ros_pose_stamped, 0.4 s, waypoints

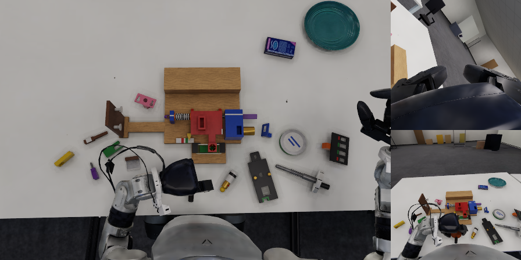R 317 -274 362, 58 82 -4, 46 -28 84, 21, tips -19 65 119, -19 102 118, -53 46 56. L 159 33 63, -15 -23 -96, 5 -97 22, 54, tips 12 52 125, 16 122 124, 51 52 62. Camera 147 23 832, 22 1 -98, 3 -100 0
right_pose: {position: {x: 0.3169, y: -0.2742, z: 0.3621}, orientation: {x: 0.404, y: 0.598, z: 0.692, w: 0.014}}
right_gripper: {position: 0.0210}
right_thumb: {thumb_x: -0.0194, thumb_y: 0.0655, thumb_z: 0.1187}
right_index: {index_x: -0.0192, index_y: 0.1015, index_z: 0.1183}
right_middle: {middle_x: -0.0526, middle_y: 0.0464, middle_z: 0.0558}
left_pose: {position: {x: 0.1591, y: 0.0332, z: 0.0630}, orientation: {x: 0.990, y: 0.018, z: -0.079, w: 0.113}}
left_gripper: {position: 0.0541}
left_thumb: {thumb_x: 0.0116, thumb_y: 0.0519, thumb_z: 0.1251}
left_index: {index_x: 0.0164, index_y: 0.1219, index_z: 0.1237}
left_middle: {middle_x: 0.0508, middle_y: 0.0521, middle_z: 0.0617}

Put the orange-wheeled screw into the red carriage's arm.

right_pose: {position: {x: 0.3168, y: -0.2740, z: 0.3620}, orientation: {x: 0.404, y: 0.599, z: 0.692, w: 0.014}}
right_gripper: {position: 0.0277}
right_thumb: {thumb_x: -0.0193, thumb_y: 0.0661, thumb_z: 0.1186}
right_index: {index_x: -0.0191, index_y: 0.1014, index_z: 0.1182}
left_pose: {position: {x: 0.1920, y: 0.0007, z: 0.1210}, orientation: {x: 0.935, y: 0.130, z: -0.158, w: 0.289}}
left_gripper: {position: 0.0391}
left_index: {index_x: 0.0164, index_y: 0.1220, index_z: 0.1237}
